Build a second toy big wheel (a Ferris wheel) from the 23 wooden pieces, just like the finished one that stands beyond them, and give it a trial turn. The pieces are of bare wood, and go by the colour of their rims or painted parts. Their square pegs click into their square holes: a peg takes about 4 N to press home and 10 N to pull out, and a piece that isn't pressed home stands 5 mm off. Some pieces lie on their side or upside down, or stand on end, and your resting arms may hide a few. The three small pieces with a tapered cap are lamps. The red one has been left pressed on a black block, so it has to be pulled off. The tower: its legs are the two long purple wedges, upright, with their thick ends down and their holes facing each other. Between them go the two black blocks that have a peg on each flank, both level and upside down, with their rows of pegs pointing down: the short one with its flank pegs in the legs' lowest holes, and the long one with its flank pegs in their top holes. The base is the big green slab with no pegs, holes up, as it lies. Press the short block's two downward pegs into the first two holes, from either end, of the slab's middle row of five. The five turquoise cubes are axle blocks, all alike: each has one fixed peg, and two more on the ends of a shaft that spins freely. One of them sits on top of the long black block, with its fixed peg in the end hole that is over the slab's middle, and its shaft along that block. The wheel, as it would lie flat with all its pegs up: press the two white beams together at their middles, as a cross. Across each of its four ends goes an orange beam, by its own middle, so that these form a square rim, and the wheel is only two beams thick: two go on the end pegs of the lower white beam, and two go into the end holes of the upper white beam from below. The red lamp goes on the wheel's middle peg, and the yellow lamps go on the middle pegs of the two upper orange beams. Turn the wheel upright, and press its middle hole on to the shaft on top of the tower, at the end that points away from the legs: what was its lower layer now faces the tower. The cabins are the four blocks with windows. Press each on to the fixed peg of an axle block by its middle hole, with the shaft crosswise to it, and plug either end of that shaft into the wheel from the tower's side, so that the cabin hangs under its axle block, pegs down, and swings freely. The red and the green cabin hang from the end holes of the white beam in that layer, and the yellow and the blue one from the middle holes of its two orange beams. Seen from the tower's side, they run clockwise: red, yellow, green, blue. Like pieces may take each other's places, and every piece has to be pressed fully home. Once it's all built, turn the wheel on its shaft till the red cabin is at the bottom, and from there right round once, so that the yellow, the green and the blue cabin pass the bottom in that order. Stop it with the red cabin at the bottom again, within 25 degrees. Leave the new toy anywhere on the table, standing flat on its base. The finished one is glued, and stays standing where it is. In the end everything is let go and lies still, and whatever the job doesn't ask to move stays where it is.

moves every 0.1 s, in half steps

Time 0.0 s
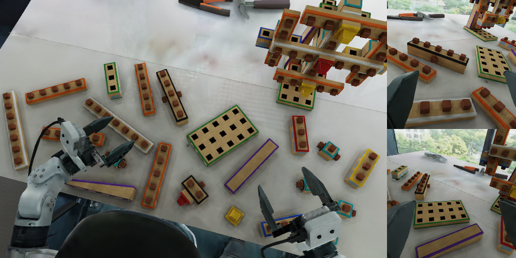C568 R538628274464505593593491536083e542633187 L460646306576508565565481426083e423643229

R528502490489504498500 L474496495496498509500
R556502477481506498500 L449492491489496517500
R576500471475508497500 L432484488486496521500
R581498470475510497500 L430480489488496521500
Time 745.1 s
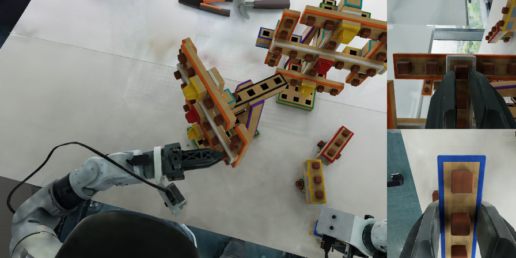C568 R573662249482598507538501592031e565588214 L512625282599498511502600501013e426638258

R497446503505504505490
R486434520519504512490
R480436529524506517490
R478436538533508521490
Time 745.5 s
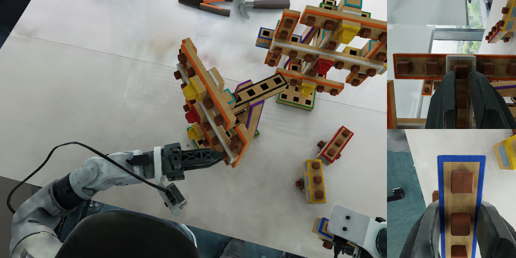C568 R571654250475596515544497590031e565593204 L512625282599498511502600501013e426638258

R475434544536508523490
R471432545538510524490
R471432543538510524490
R470432541538510524490
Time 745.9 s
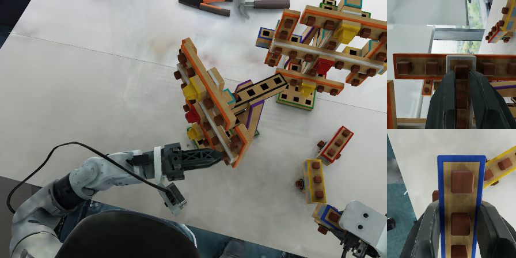C568 R567644256462584538554487583031e564598198 L512625282599498511502600501013e426638258

R470430541538510524490
R470430541538510524490
R470430541539510526490
R470432539539510526490
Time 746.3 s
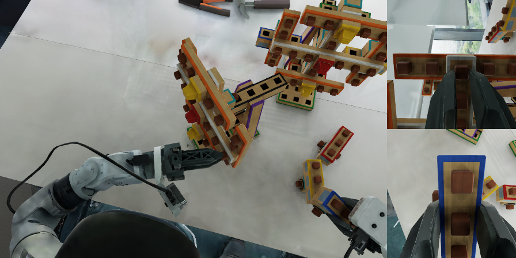C568 R563635262454567558564480575031e563602195 L512625282599498511502600501013e426638258

R470436539539508526490
R466444540539506526490
R464450541539502526490
R460464542539498526490
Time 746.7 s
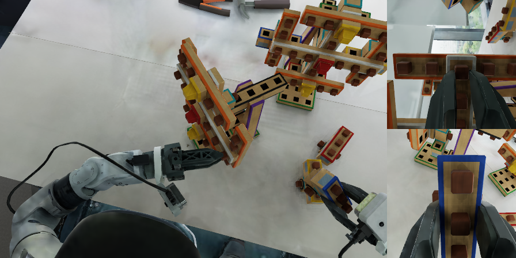C568 R558628269448545572571476566031e562607194 L512625282599498511502600501013e426638258

R458472542539494526490
R456484542537490527490
R456492542537488527490
R458500542537486527490
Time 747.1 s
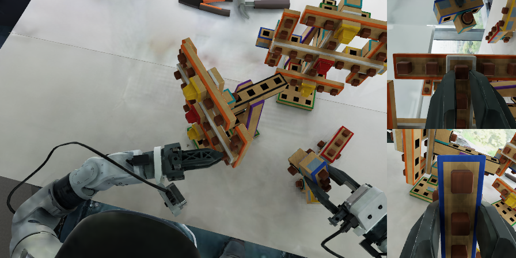C568 R552626277440522577573475564031e562615198 L512625282599498511502600501013e426638258

R458506540534486525490
R461510535531486520490
R464508531528486516490
R471502525525488511490
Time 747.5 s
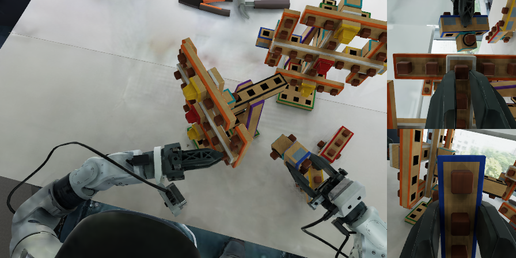C568 R545628284433496574572475564031e559628207 L512625282599498511502600501013e426638258

R474498512518492506490
R475494499511496502490
R474490495510496500490
R474484495510496500490
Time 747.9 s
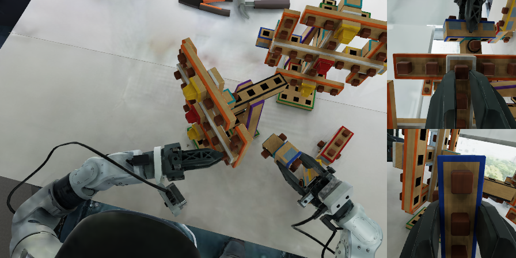C568 R541631285431490572572475565031e557632209 L512625282599498511502600501013e426638258

R477482497512496499490
R477482497510496500490
R479484497510498500490
R483484498510498498490
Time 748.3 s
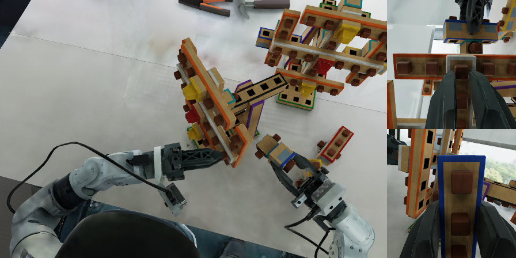C568 R538631285431488571572475565031e556633208 L512625282599498511502600501013e426638258

R489482498510498498490
R494482499507498496490
R494482499508498498490
R494482499508498498490
R494482499508498498490
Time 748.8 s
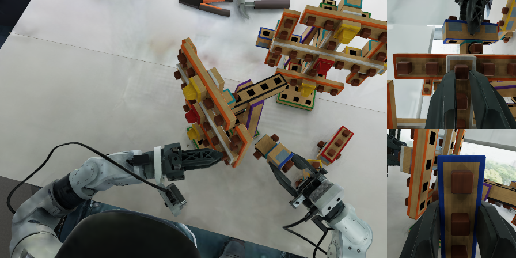C568 R537630285431487571571474565031e556634208 L512625282599498511502600501013e426638258

R496484499508498498490
R498488500
R500494500
hold
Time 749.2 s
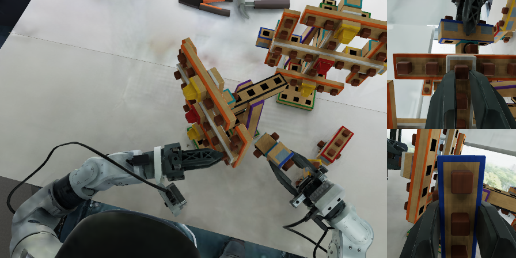C568 R537629285430486570571472565031e556633209 L512625282599498511502600501013e426638258

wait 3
R489490507500498498490
R478480513
R471474517496496499490
R469476517496494499490
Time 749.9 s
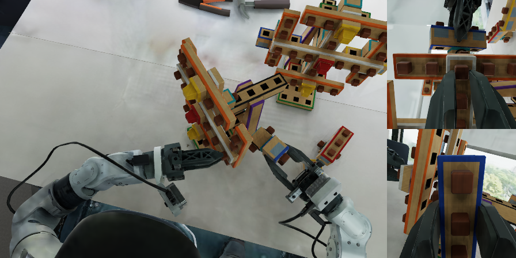C568 R533624287429486569569470566031e557633210 L512625282599498511502600501013e426638258

R480486513496496499490
R493496506
hold
hold
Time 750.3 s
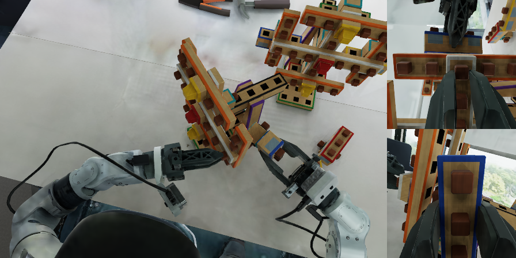C568 R532623288428487568568471567031e558632211 L512625282599498511502600501013e426638258

hold
R500494508505502487490
R499488513512502473490
R498484519518504461490
R498482519520506461490
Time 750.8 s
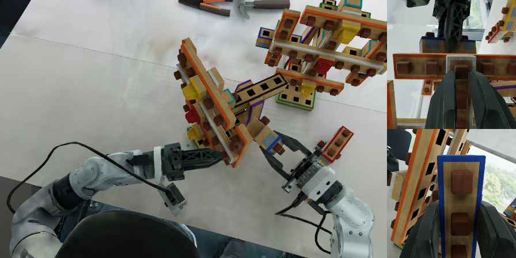C568 R531621290427493568563456564031e560630213 L512625282599498511502600501013e426638258

R500480520521506458490
R500480520521506458490
R503480522521506458490
R503480522521506458490
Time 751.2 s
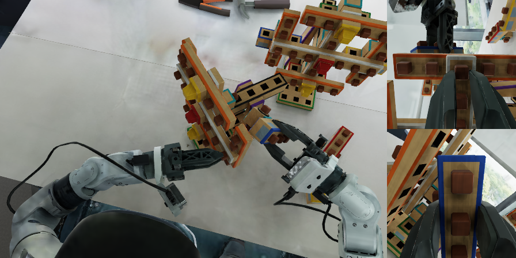C568 R531617294428502569551435556031e562627217 L512625282599498511502600501013e426638258

R503478522521506458490
R503480522520508459490
R503480522520508459490
R503480522520508459490
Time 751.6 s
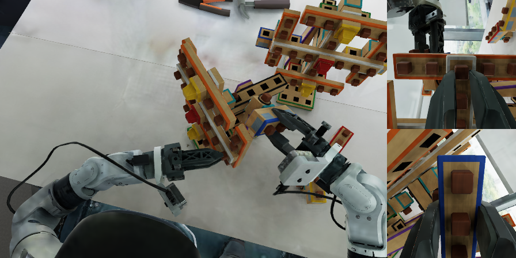C568 R531614297431510572536419546031e564623220 L512625282599498511502600501013e426638258

R505482523520508461490
R505482523520508461490
R505482521520506459490
R505482521521504458490
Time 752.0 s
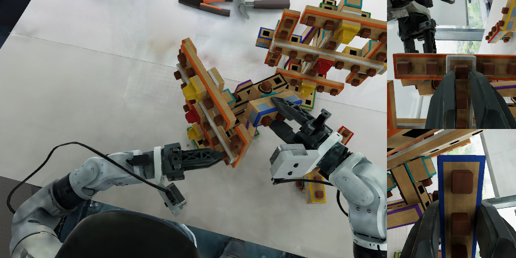C568 R531609301437518575513407534031e565619224 L512625282599498511502600501013e426638258

R506488517521500458490
R509492514522498460490
R510498510520494461490
R510502506520490463490
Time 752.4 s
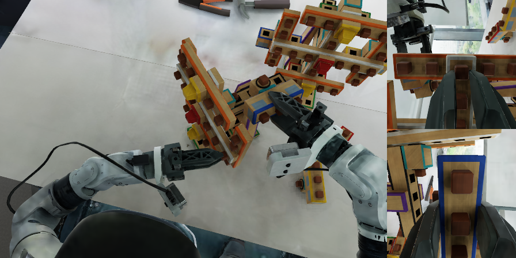C568 R531608303439523575489403521031e565616227 L512625282599498511502600501013e426638258

R510508500518486463490
R511514495518482463490
R512516491517480466490
R512518489517478466490
